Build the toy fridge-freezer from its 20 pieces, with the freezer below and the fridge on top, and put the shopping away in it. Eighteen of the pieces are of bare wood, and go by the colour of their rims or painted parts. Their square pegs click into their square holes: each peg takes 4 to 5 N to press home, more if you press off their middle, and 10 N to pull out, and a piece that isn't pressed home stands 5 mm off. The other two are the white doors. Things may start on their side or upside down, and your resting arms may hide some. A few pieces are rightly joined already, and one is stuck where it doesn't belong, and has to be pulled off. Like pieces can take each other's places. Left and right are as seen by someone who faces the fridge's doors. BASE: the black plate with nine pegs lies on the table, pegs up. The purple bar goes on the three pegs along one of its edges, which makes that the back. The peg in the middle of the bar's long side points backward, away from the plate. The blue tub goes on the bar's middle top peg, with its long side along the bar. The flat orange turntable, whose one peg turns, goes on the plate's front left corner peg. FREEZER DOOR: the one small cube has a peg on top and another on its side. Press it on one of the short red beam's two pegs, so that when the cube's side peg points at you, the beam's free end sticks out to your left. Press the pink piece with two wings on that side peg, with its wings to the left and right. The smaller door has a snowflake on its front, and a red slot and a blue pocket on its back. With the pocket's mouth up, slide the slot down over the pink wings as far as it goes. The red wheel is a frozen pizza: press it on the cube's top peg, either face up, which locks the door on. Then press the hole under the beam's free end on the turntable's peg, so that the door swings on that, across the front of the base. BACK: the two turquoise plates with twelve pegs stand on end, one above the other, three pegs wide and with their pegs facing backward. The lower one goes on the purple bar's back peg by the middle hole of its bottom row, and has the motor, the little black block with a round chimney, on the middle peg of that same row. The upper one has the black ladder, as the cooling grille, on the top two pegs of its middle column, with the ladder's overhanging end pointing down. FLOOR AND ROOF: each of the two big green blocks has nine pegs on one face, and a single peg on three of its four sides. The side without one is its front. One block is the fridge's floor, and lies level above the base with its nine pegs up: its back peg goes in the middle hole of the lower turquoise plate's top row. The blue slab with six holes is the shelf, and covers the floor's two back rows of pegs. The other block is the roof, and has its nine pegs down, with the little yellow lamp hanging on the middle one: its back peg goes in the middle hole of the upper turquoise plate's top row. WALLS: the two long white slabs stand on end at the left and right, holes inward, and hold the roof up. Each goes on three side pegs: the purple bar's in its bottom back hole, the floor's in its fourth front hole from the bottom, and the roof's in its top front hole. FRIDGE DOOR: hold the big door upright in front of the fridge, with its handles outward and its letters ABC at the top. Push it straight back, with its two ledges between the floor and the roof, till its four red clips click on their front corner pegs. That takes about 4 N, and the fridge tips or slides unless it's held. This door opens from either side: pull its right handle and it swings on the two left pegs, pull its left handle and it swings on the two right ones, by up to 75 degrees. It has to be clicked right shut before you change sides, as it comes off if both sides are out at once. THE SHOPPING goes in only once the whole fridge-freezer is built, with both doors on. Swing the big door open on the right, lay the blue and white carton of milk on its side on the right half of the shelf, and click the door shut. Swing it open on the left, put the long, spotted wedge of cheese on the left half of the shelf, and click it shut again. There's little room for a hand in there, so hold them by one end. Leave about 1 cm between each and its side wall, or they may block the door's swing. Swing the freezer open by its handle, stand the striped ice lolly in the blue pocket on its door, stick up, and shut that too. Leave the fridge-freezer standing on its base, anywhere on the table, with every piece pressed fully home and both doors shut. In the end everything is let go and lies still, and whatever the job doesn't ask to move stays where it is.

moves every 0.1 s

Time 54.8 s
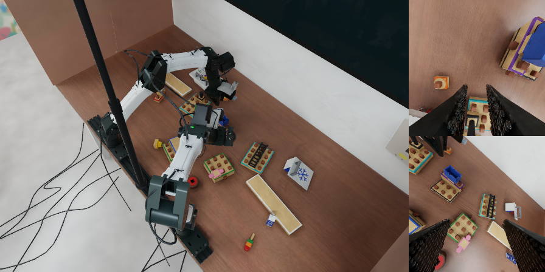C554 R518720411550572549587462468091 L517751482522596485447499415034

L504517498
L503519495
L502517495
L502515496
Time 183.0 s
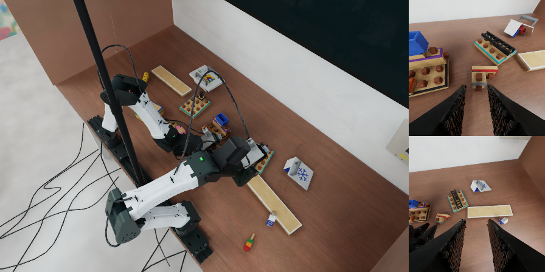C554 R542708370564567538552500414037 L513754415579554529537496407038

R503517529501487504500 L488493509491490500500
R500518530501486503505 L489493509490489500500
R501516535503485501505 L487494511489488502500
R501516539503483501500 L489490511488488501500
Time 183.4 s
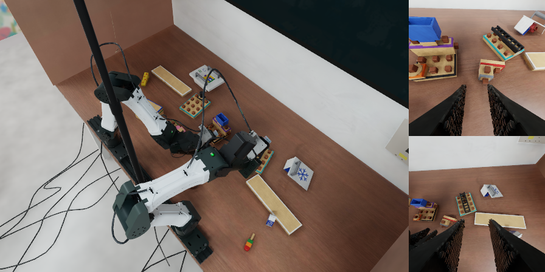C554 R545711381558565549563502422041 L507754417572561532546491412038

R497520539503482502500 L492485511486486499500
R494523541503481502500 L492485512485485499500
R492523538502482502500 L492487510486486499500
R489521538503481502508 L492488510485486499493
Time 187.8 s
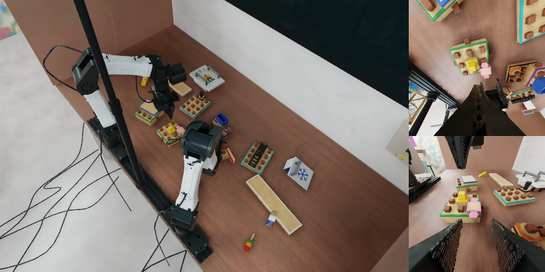C554 R482754437443525578580498560049 L464737447515597482590494543000

R495503495 L493514496495498504500
R495503495 L495511496495498503500
R495503495 L495510497496498503500
R495503495 L495510497496498503500
R495503495 L495510497496499503500
R495503495 L495509497496499503500
R495503495 L495510497496499503500
R495503495 L495510497496499503500
R495503495 L495509497496499503500
R495503495 L495510497496499503500
R495503495 L495509497496499503500
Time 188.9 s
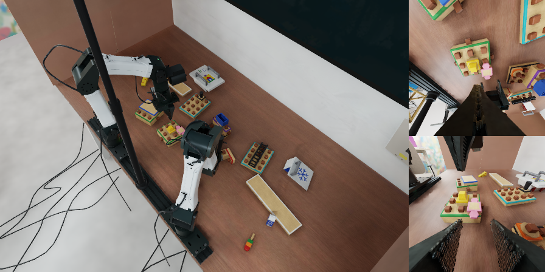C554 R482754437443525578580498560049 L464738447514597481590495543000

R495502495 L495509497496499503500
R497502497 L495510497496499503500
R498501498 L495510497496499503500
L495510497496499503500
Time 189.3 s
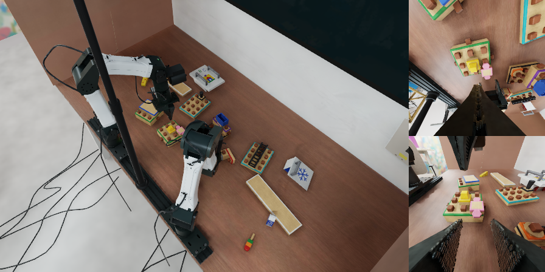C554 R481755436441526577579499561049 L464738447515597481590495543000

L495510497496499503500
L495509497496499503500
L496507498497499502500
L498504498
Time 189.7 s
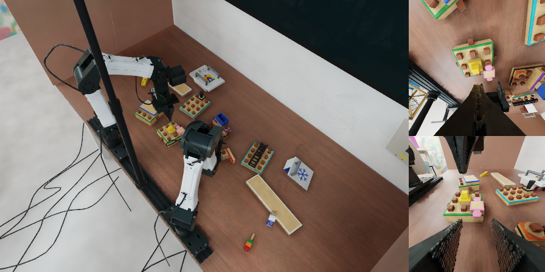C554 R481755436441526577579499561049 L463739447513597479590498544000

L499503499
L499502499
L499502499
L499502499
L499502499
L499502499
L500507497
L501512495
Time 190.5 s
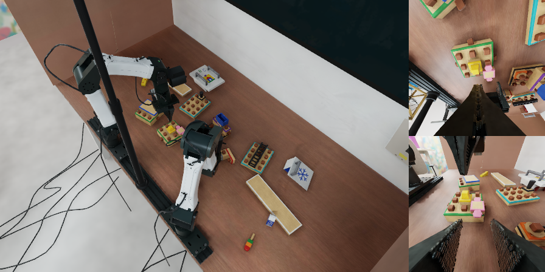C554 R481755435441526577579499561049 L463740447513597479590497544000

L501516494
L500516493
L500513493
L500510493
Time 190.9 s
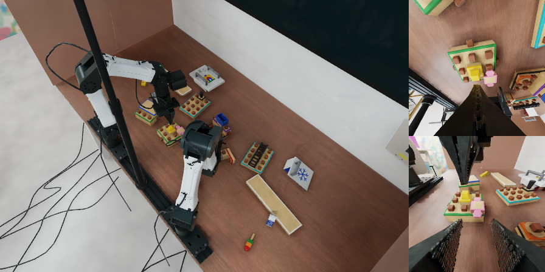C554 R480755435441526577579499561049 L463745446514597479589498546000

L501509493
L501508494
L500508494
L500509495
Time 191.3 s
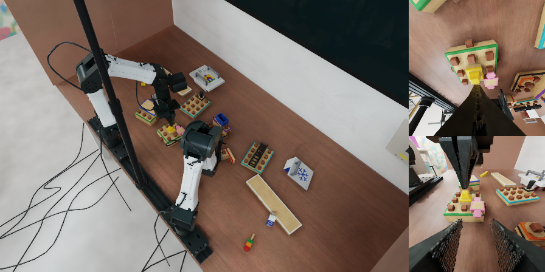C554 R480755435441526577579499561049 L464748446514597479589498546000

L500509495
L499506495
L499503495
L500502495
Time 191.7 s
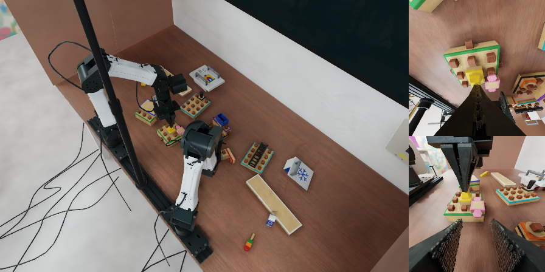C554 R480755435441526577579499561049 L464749445513597478589498546000

L500501495
L500501496
L500501496
L500501496
L500501496
L500501496
L500501496
L500501497
L500501498
hold
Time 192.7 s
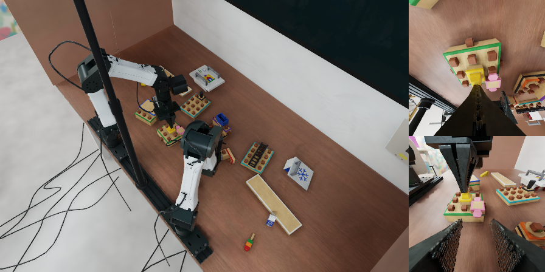C554 R480755435441526577579499561049 L464749445513597478589498545000

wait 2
R498499508502500500500
R497499516503500500500
R498499515
R499497519
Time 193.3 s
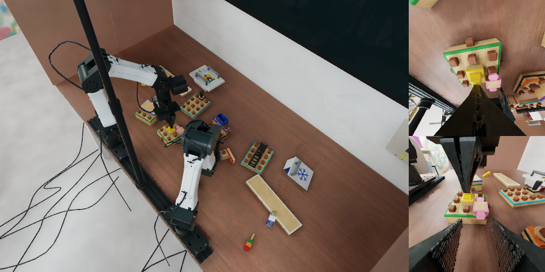C554 R478756437439525575578498563049 L464749444513597478589498545000

R499496521502502500500
R500497519502503500500
R502498518501504500500
R503498518501504500500
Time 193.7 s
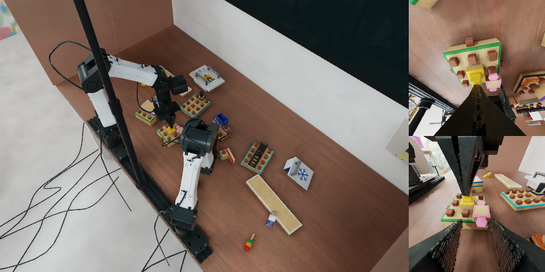C554 R475757439438524575577498564049 L464749444513597478589498545000

R503497517501504500500
R503496516501504500500
R503496516501504500500
R503498514500503500500
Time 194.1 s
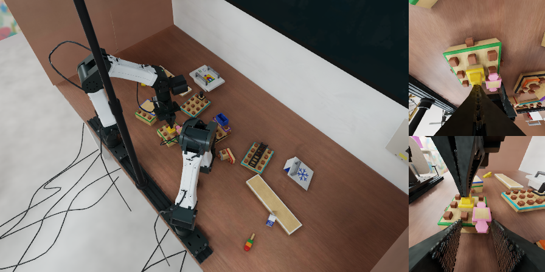C554 R474757441439524575577498564049 L464749444513597478589498545000

R503500510499503500500
R504500509500503500500
R504499509500503500500
R504499509500503500500
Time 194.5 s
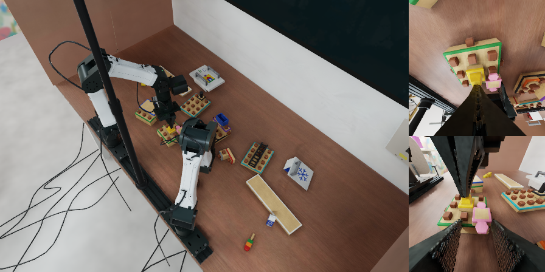C554 R474757441439524575577498564049 L464749444513597478589498545000

R504499509500503500500
R504499509
R503499509
R503499509
R503499509
R503499509
R503499509
R503499508
R503499508
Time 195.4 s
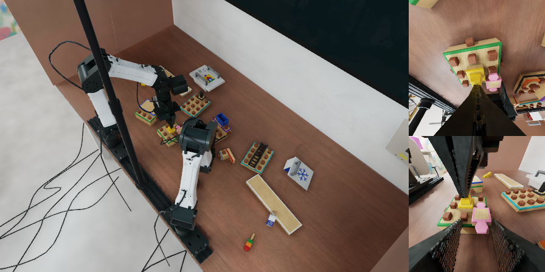C554 R474757441439524575577499563049 L464749444513597478589498545000

R503499508
R505496498500501499500
R507494490
R508492486500500500500
R509490483
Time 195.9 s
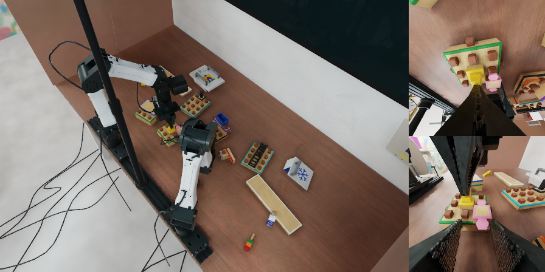C554 R475758439439525575578501563049 L464749444513597478589499545000

R511486485
R510483488503499499500
R509483489504499499500
R508484489504498499500
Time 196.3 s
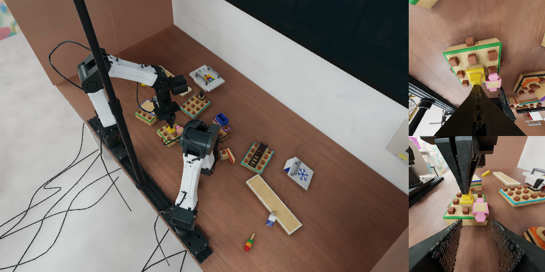C554 R478756437440526576579501562049 L464749444513597478589499545000

R508486489503498499500
R507485489503498499500
R506485490503498499500
R504487492503499499500
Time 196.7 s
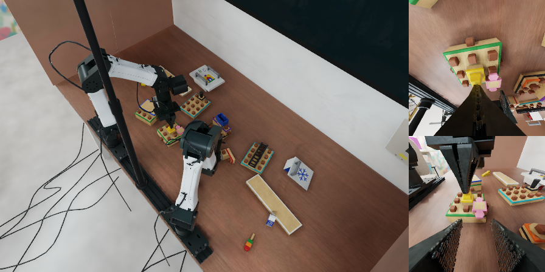C554 R479755435440526575578502562049 L464749444513597478589499545000

R503489493503499499500
R502490494503499499500
R503490495503499499500
R503490495503499500500
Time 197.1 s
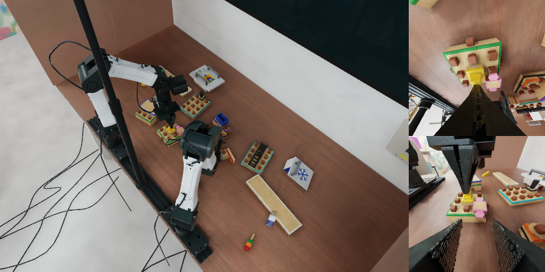C554 R479754435440526575578501562049 L464749444513597478589499545000

R503490495503499500500
R503490495
R503490495503499499500
R503490495
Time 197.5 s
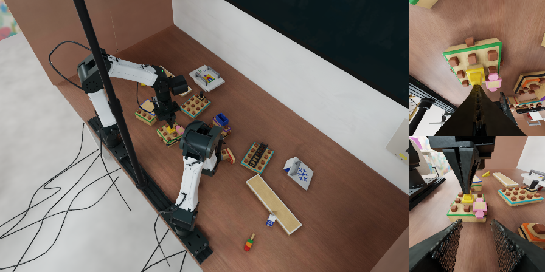C554 R480754435439525575578501563049 L464749444513597478589499545000

R501492496
R500494496
R501495496
R501495496
R501495496
R501495496
R501495496
R501495497
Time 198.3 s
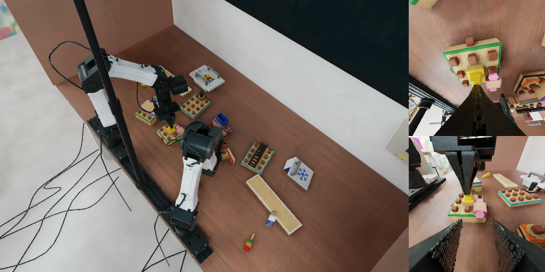C554 R480753434439525575578500563049 L464749444513597478589499545000

R501495498
R500497498
R500498498
R501498499
R501498499
R501498499
R501498499
hold
R500502505500501500494
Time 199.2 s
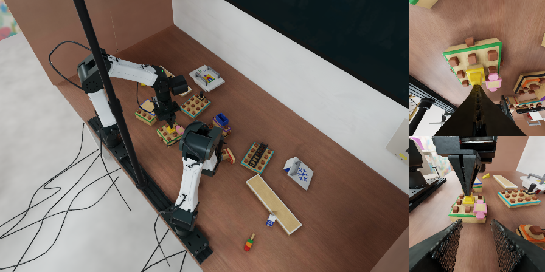C554 R480752434439524575578499563048 L464749444513597478589499545000

R499506511500501500494
R499507511
R501511514499502500500
R501511516500503500500
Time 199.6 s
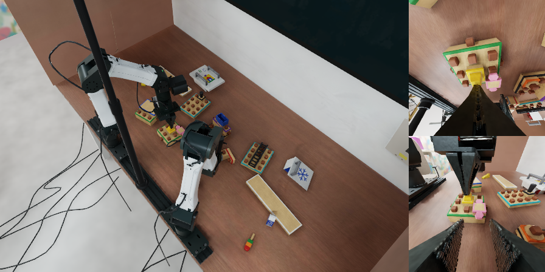C554 R480753435439524576578497563044 L464749444513597478589499545000

R501510516500503500500
R499509514498503501500
R498507515498503501500
R497506516
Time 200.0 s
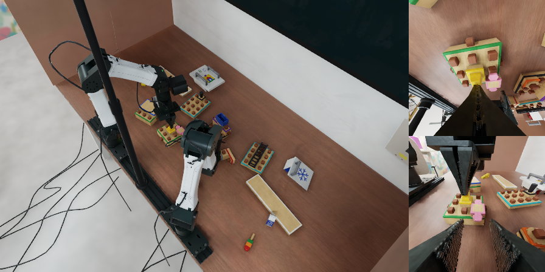C554 R479754437440524576578497563044 L464749444513597478589499545000

R498507515
R497507512499503501500
R496506511
R497506509498502501500
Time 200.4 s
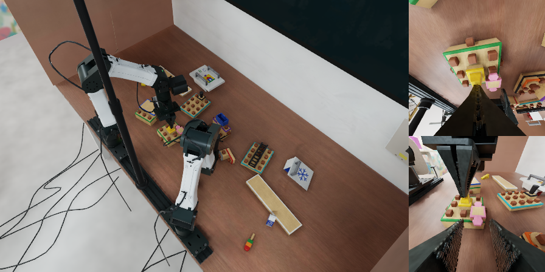C554 R478754439440523577578497562044 L464749444513597478589499545000

R499507508497502501500
R501506508498502501500
R500506508
R500506508
R500506508
R500506508
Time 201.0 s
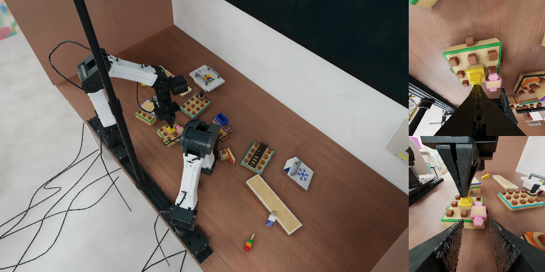C554 R477755439440523577578498562044 L464749444513597478589499545000

R500506508
R501504506
R502501504
R501500503
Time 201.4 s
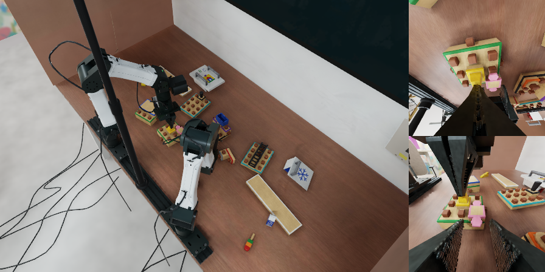C554 R477756440441524577579499561044 L464749444513597478589499545000

R501500502
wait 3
R498501504
R496502506
R495502507
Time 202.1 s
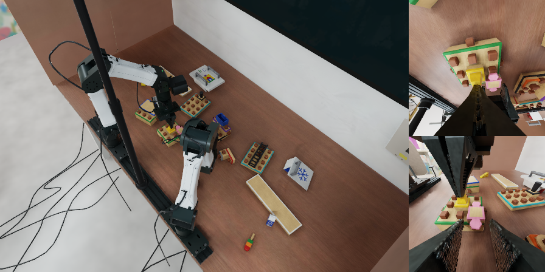C554 R477756441441524577579499561044 L464749444513597478589499545000

R495502507
R496501506
R497501505
R498501503
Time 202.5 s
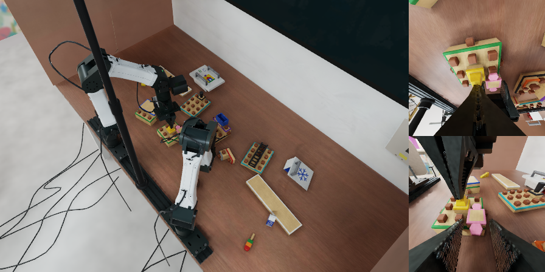C554 R475757443441524577579499561044 L464749444513597478589499545000

R499501502
hold
hold
R500500501500500499460
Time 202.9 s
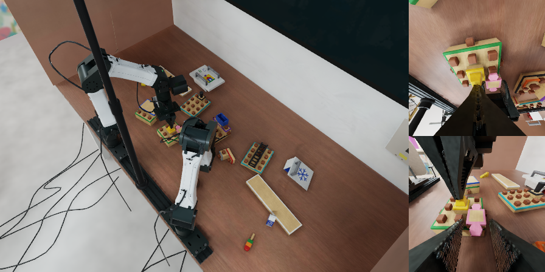C554 R475757443441524577579499561037 L464749444513597478589499545000

R500500501500500500460
R500500500500500500470
R500500500500500500470
R500500500500500500470
hold
R500498501501500499490 L491508502500500504500
R500496502 L483516503501500508500
R500495502 L483516503501500508500
R499489503504499499490 L480519502501500510500
R499483504506498499490 L478521503502500512500
R499478505507497499490 L474524503502500514500
R499473507508497498490 L470526503503500515500
R499472507509497498490 L471525504503500514500
R499469508510497498490 L471525504503500514500
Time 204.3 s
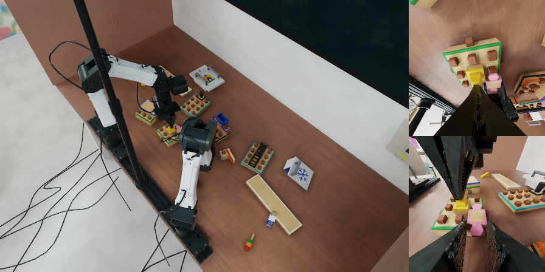C554 R475757443441524577579499561030 L464750444513597478589499545000

R499466508511497498490 L471524504503500514500
R498463509512496498490 L471524503503500514500
R499460509513496498490 L471524503503500514500
R499458510514496497490 L471524503503500514500
R500455510514496497490 L471524504503500514500
R500454510515496497490 L471524504503500514500
R500454510515496497490 L471524503503500514500
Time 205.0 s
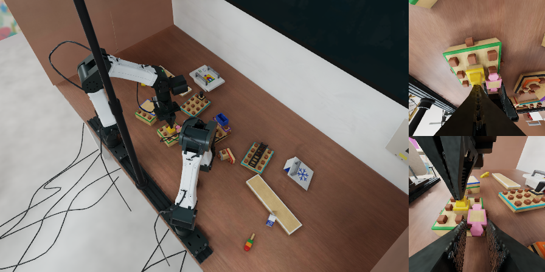C554 R475757443441524577579500561030 L464750444513597478589499545000

R500455510515496497490 L471524503503500514500
R500455510515496497490 L471524503503500514500
R499455510515496497490 L471524504503500514500
R500455510515496497490 L471524504503500514500
R500455510515496497490 L471524503503500514500
R500455510515496497490 L471524503503500514500
R500455510515496497490 L471524503503500514500
R500455510515496497490 L471524504503500514500
R499456510515495497490 L471524504503500514500
R500500500500500500490 L500500500500500500500
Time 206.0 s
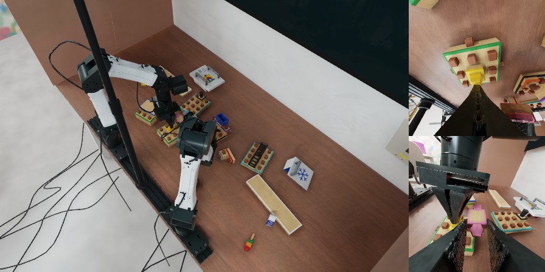C554 R476741448438512578576485563030 L464750445513597478589499545000

R500500500500500500490 L500500500500500500500
R500505499 L496502499
R500505498 L496501500
R500509497496501501490 L496500500
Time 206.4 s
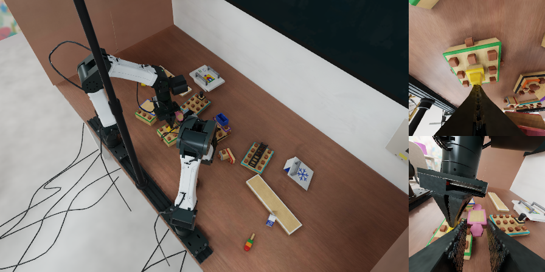C554 R476740449438510578576483563030 L464749445513597478589499545000

R500510496496501501490 L496499501
R500510496496501501490 L497498501
R500510496496501501490 L497497501
R500510496495501501490 L497497502
R500511496495501501490 L497497502
R500508497497501501490 L497497502
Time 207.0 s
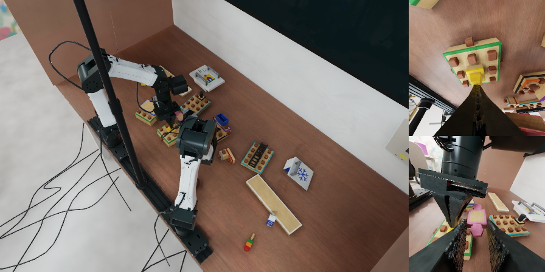C554 R475739449438510578576482563030 L464749445513597478589499545000

R500503499499500500490 L497497502
R500501500 L497497502
R500503499 L497497502
R500506497 L497497502
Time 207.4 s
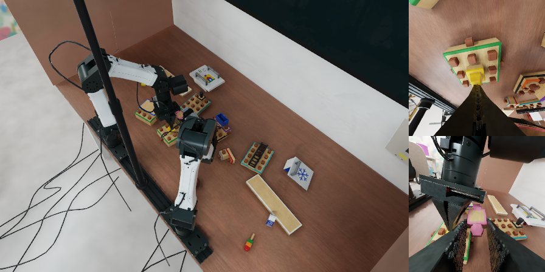C554 R475737449437508577575480563030 L464749445513597478589499545000

R500509496496501501490 L497497502
R500511496496501501490 L497497502
R500512496496501501490 L497497502
R500512496495501501490 L497497502
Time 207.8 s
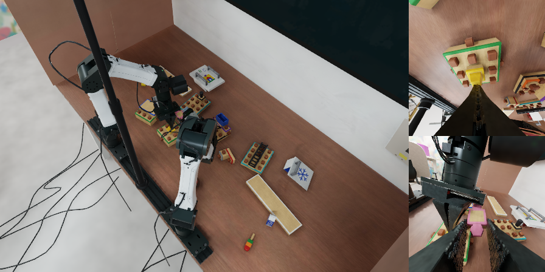C554 R475736449437507577575479563030 L464749445513597478589499545000

R500513496494501501490 L497497502
R501513497494502501490 L497497502
R501513497495502501490 L497497502
R501512497495502501490 L497497502
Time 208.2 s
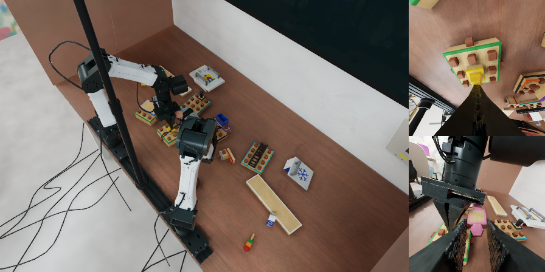C554 R475736449437507577575479563030 L464749445513597478589499545000

R501513497495502501490 L497497502
R501513497495502501490 L497497502
R501513497495502501490 L497497502
R501513497495502501490 L497497502
R501513497495502501490 L497497502
R501513497495502501490 L497497501
R501512496495501501490 L497497502
R500512496495501501490 L497497502
R500510496496501501490 L497497502
R500509496497501501490 L497497502
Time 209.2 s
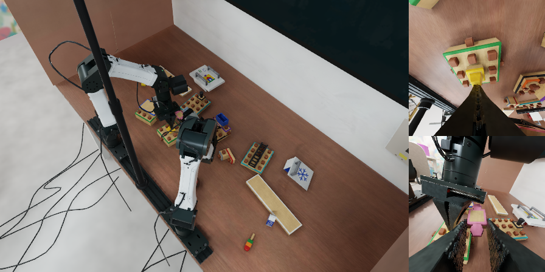C554 R475737449437508577575480563030 L464749445513597478589499545000

R500509496497501501490 L497497502
R500509496497501501490 L497497502
R500509496497501501490 L499497502
R500509496497501501490 L502497503
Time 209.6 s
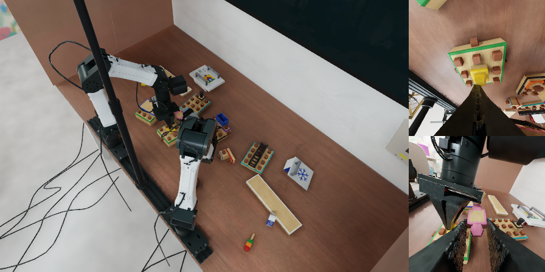C554 R475737449437508577575480563030 L462749444510597477589501545000

R500509496497501501490 L503497503
R500509496497501501490 L503497503
R500508497 L503497503
R500506499 L503498502
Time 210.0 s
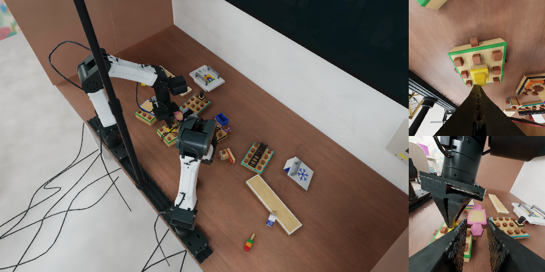C554 R475738448437509577575481563030 L462749444510597477589501545000

R501505500 L501499500500500500500
R500504500 L500500499
R500504500
R500504500
R500504500
R500504500
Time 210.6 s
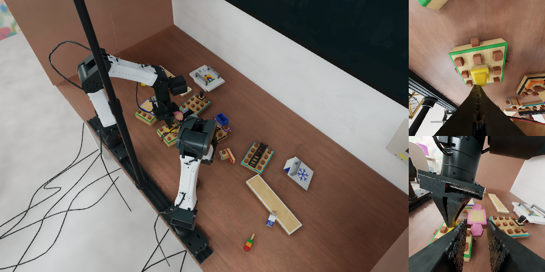C554 R475739449437509577575482563030 L462749444510597477589502545000

R500503500
hold
hold
L503500502500500498500
L506500503500500497500
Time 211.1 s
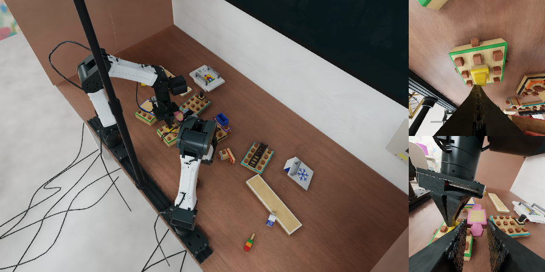C554 R475739449437510577575482563030 L462749444510597477589502545000

L507501502500500497500
L506501502
L503501501
L502501501
